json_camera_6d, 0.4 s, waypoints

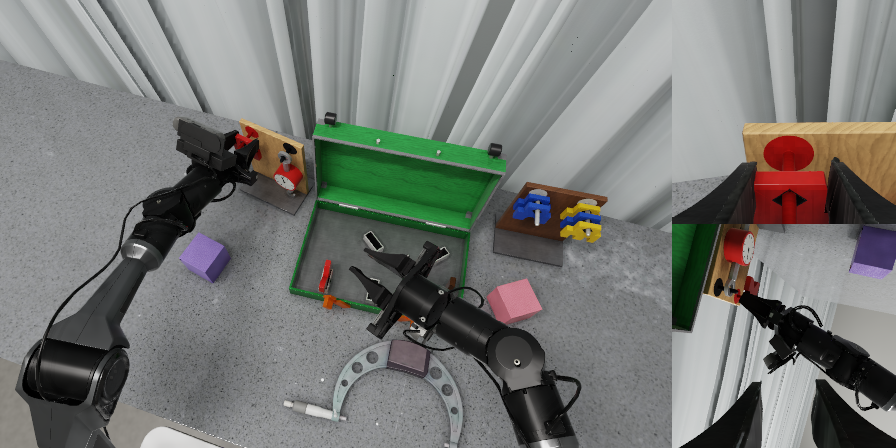R 43 59 621, -71 -43 56, -58 81 -12, 26. L -173 -153 802, 45 -63 63, 88 42 -21, 39. Camera 807, 0 -45 -89
{"right": {"position": [0.043, 0.059, 0.621], "rotation": [0.403, 0.410, 0.818, -0.581, 0.805, -0.118], "gripper": 0.026}, "left": {"position": [-0.173, -0.153, 0.802], "rotation": [0.133, -0.651, -0.747, 0.882, 0.422, -0.210], "gripper": 0.039}}

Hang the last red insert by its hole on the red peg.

{"right": {"position": [0.043, 0.059, 0.621], "rotation": [0.403, 0.411, 0.818, -0.582, 0.805, -0.118], "gripper": 0.026}, "left": {"position": [-0.174, -0.154, 0.800], "rotation": [0.138, -0.650, -0.748, 0.886, 0.418, -0.199], "gripper": 0.052}}
